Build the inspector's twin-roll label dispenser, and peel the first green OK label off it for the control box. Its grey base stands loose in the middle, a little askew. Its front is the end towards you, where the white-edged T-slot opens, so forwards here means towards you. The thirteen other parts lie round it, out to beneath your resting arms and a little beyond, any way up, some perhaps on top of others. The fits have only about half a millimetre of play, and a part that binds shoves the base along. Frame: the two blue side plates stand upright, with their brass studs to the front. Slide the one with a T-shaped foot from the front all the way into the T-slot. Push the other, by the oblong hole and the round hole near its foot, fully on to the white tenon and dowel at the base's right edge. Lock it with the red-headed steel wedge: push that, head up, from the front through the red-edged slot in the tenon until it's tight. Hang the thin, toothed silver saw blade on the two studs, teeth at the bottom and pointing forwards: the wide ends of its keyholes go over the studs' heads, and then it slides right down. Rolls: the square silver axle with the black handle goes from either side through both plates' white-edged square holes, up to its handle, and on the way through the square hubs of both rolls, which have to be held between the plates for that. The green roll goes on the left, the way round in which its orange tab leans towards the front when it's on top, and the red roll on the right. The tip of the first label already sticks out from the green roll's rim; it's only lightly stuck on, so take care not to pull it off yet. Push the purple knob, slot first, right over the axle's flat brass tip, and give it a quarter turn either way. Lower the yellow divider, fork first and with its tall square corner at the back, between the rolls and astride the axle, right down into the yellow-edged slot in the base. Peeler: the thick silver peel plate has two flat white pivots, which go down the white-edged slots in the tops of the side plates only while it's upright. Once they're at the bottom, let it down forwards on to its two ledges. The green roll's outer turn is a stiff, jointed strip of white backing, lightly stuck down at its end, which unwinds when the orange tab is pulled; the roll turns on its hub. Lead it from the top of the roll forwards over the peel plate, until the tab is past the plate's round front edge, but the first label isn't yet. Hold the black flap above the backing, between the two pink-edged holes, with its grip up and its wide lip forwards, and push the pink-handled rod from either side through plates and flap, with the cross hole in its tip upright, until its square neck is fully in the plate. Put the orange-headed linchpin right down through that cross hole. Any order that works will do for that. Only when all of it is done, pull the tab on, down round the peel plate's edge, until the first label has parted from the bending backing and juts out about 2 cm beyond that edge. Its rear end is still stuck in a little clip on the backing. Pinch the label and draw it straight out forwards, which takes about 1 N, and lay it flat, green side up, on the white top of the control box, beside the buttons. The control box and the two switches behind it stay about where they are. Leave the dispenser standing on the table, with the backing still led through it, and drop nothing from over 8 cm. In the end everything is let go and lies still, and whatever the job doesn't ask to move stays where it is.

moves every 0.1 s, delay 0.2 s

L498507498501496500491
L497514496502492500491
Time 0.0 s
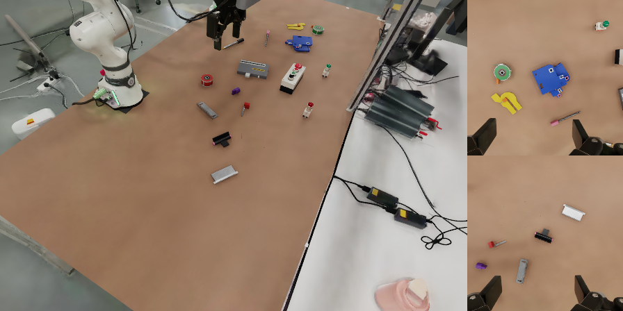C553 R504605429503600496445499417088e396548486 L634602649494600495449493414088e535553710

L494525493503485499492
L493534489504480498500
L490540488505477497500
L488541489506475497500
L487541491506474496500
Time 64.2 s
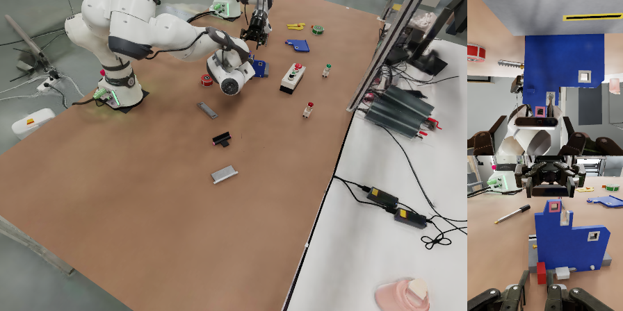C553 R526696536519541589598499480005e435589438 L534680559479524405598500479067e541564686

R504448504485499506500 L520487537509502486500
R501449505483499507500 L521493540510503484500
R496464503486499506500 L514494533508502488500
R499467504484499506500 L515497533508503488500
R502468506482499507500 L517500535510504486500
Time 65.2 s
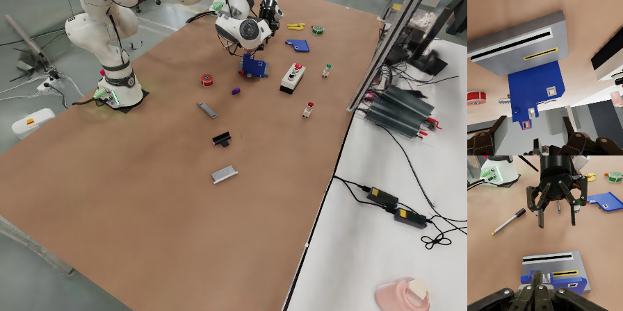C553 R536669546511570571599502483000e432566464 L549682576484551416591474467067e533557694

R514494506478501508500 L522501542512507483500
R511497501483502507500 L518500535510505487500
R515500506482502507500 L521500537511506486500
R517503508480502508500 L523502541513508484500
R514503505484502507500 L518500535510505487500
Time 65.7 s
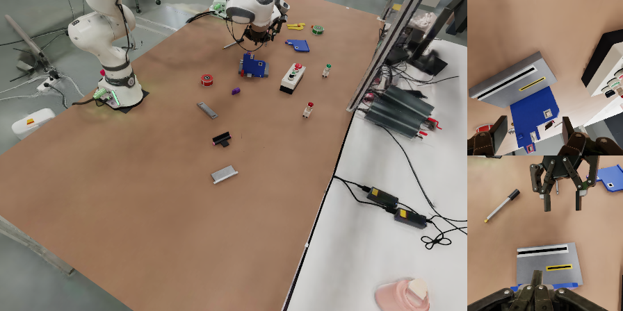C553 R540668551506584554599503484000e435565478 L557685584487564424582464456067e531555696

R517512511485502507500 L519499536510506488500
R519525511484502507500 L519501538512507487500
R518529508486502507500 L518500536511506488500
R519536509487502507500 L519500537511506488500
R519540508488503507500 L519501538512508488500
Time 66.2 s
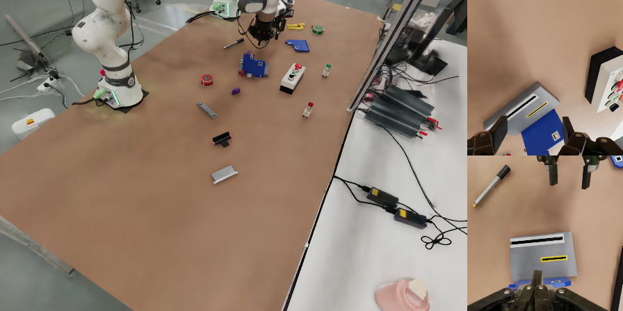C553 R545673556501594533599505484000e442570487 L565688594491576435571459443067e529554697

R518539505489503506500 L518501538512508488500
R517541506489503506500 L521501541513509487500
R516542506489503505500 L523502544514510486500
R514531503491503504500 L517500538512507489500
R513529502492503504500 L519501540513508489500
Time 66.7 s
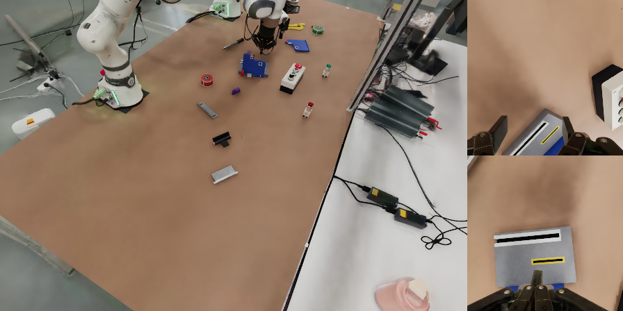C553 R550691560495598518598508484000e453582496 L575691604497587450555460427067e529554699

R512528500492503503500 L521502543515510488500
R510519497494503503500 L515500536511508490500
R508519497495503502500 L516500538512509490500
R506519496496504502500 L517501540514511489500
R504513495497504501500 L512499534512508492500
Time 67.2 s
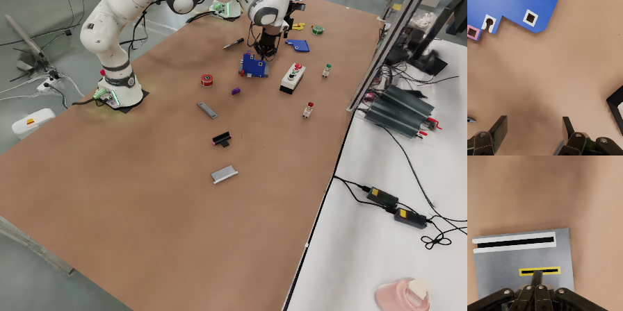C553 R552700563493599512598509484000e458591501 L583694614502593464541466415067e530553700

R503512494497504501500 L514500535512508493500
R503510495498503501500 L514501538514511493500
R504506495498503500500 L517502540516512493500
R504503495498503500500 L516502538516511493500
R505501496498503500500 L511499528511507496500
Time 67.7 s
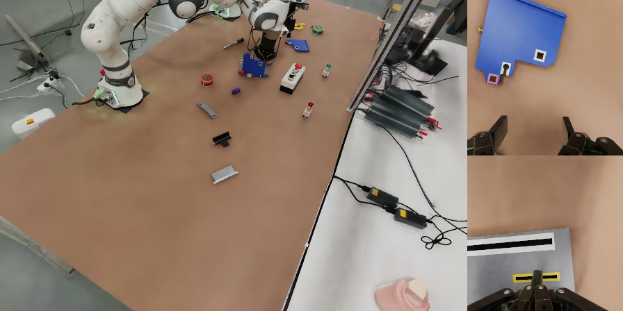C553 R552706562492599511598510483000e460595502 L592697625510598480524478405067e531554701

R505499496499503500500 L509498522510506497500
R504499496499503500500 L508499519509506497500
R504499495499503500500 L508499518509505497500
R503499496499503500500 L507500516508504498500
R501499497 L506500514507504499500
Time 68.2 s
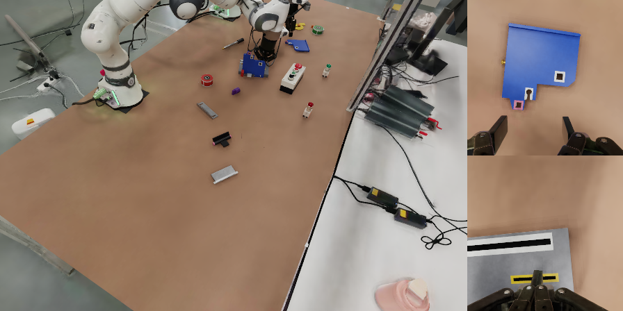C553 R553706562492599511598510482000e460596502 L597698634514599492513491401067e532554701

L506501512506503499500
L505501511506503499500
L505502511506503499500
L505503511506503499500
L504503509505501499500
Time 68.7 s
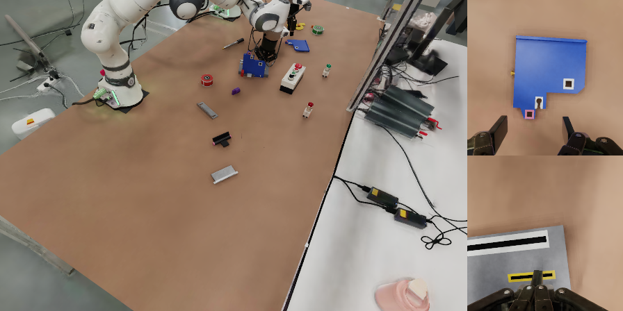C553 R554706561492599510598510480000e460596502 L600698637516599497507496400067e532554701

L503503506503500500500
L501503505
L501502504
L500502504
L500502504
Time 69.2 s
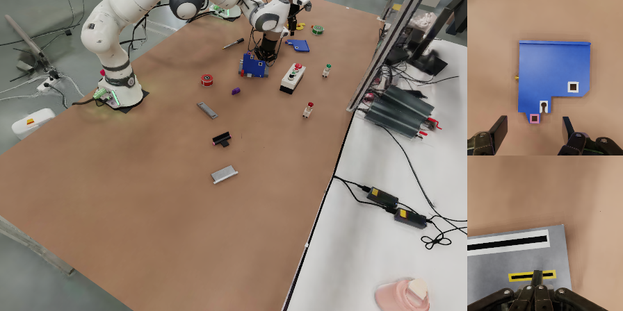C553 R553706561492599510598510480000e460596502 L600698638516599499507498400067e533554701

L500501503
L500501502
hold
hold
hold
hold
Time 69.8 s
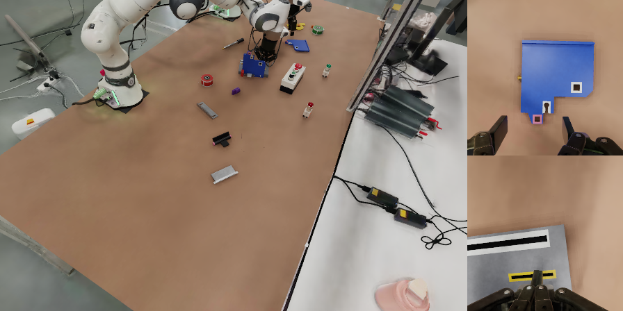C553 R553706561492599510598510480000e460596502 L600699639516599500507499400067e533554701

hold
L502508501501500499512
L503517501501500499512
L504524500500500499512
L504528497
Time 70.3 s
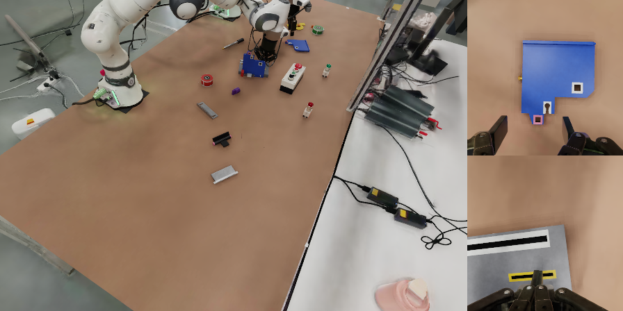C553 R553706561492599510598510480000e460596502 L601701640517599502507501400079e534555699

L505528496
L505525496
L504517495498501499500
L504513495
L503510495
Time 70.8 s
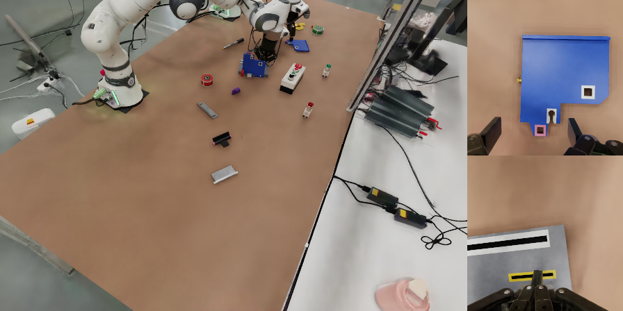C553 R553706561492599510598510480000e460596502 L602709640516599503507502400079e538558695

L503509496
L503509496
L503509496
L502508496
L502507496
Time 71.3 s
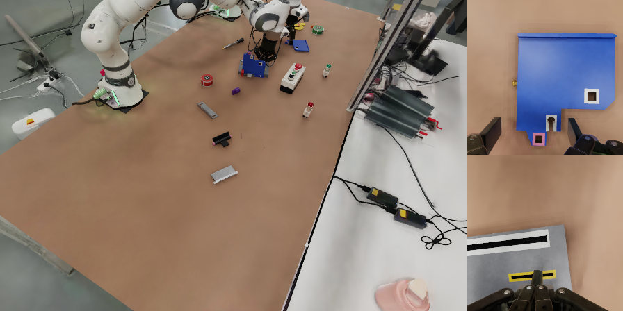C553 R553706561492599510598510480000e460596502 L602713640517599503506502400079e541560693

L502507496
L502505496
L501503496
L501501496
L501500496
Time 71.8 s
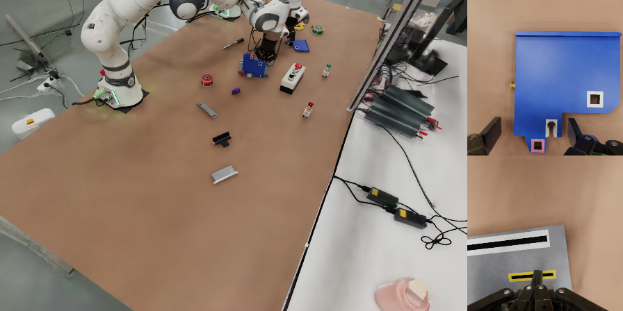C553 R553706561492599510598510480000e460596502 L603715640517599503506502400079e542562691

L500500496
L500500497
L500500498
hold
hold
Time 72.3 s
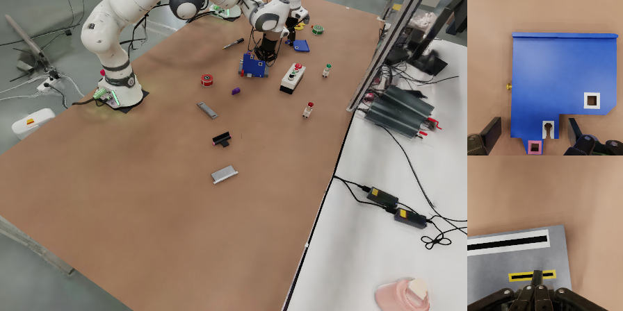C553 R553706561492599510598510480000e460596502 L604715639518598501506500400079e542562691

L498500501
L498500502
L498500502
L498500502
hold
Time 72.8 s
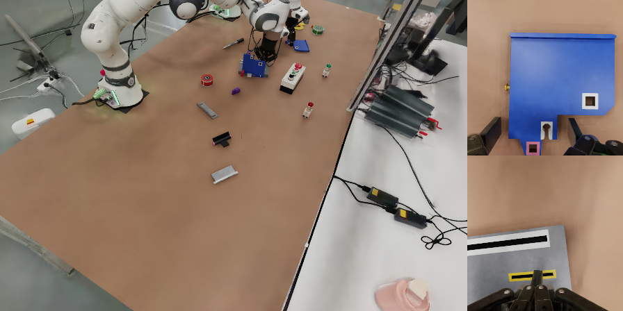C553 R553706561492599510598510480000e460596502 L603716639518598501506500400079e543562691

hold
hold
hold
L500498500500500499460
L500498500500500499460
L500498500500500500460
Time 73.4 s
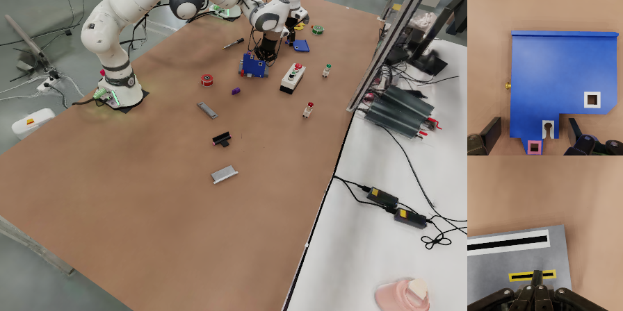C553 R553706561492599510598510480000e460596502 L603716639518598501506500400070e543562691

L499498500500500500460
L499499500500500500460
L499499500500500500460
L499499500500500500460
hold
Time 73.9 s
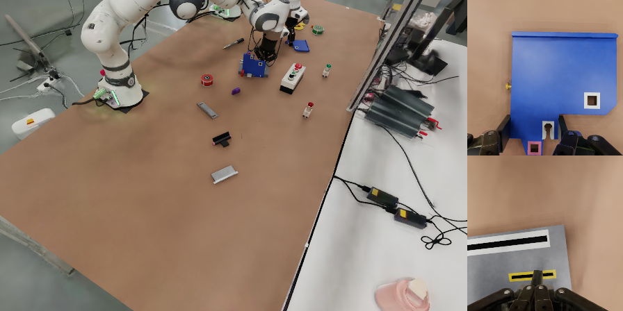C553 R553706561492599510598510480000e460596502 L603716639518598501506500400055e542562691

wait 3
L499491500
L500484501
L500472501
L499461502
L498456503
L496455503
L495467503
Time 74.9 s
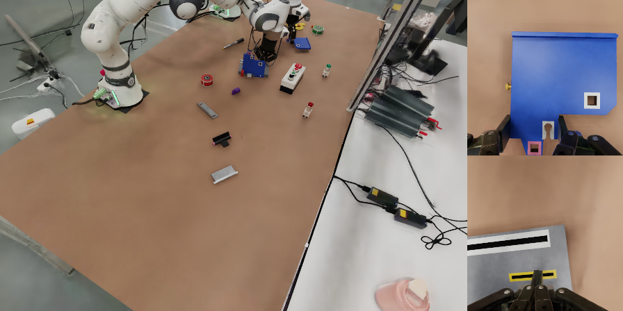C553 R553706561492599510598510480000e460596502 L604709638520598501507499400055e539559694

L495480504
L496492504
L497498503501501503490
L498500502501501503490
L499499501501501503490
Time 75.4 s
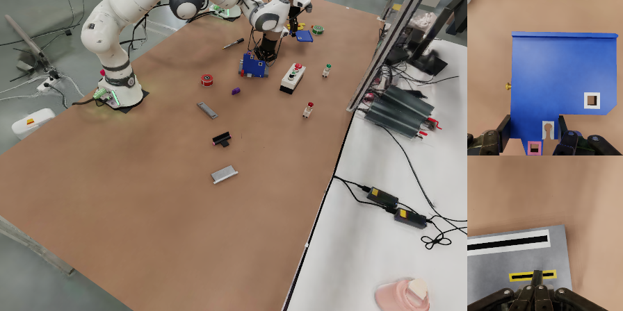C553 R553706561492599510598510480000e460596502 L603701639520598501507499400055e534555699

hold
L502498499
L502497498
L502497498
L501498498
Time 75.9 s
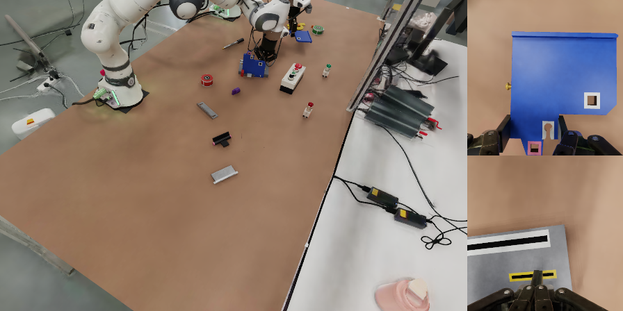C553 R553706561492599510598510480000e460596502 L603701640518598501506500400055e535555700

hold
hold
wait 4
L500488500
L500475500
L500453500
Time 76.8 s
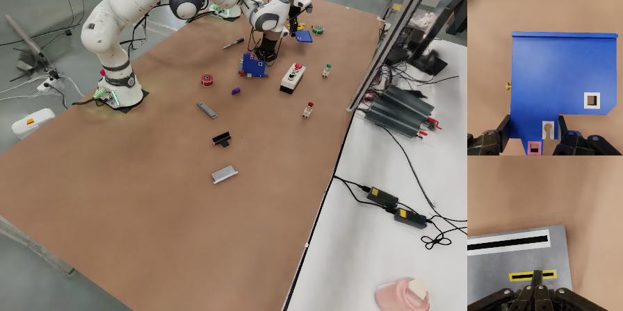C553 R553706561492599510598510480000e460595502 L603700639518598501506500400055e533554701

L500436500
L499424501
L499419502
L499425503
L500432502
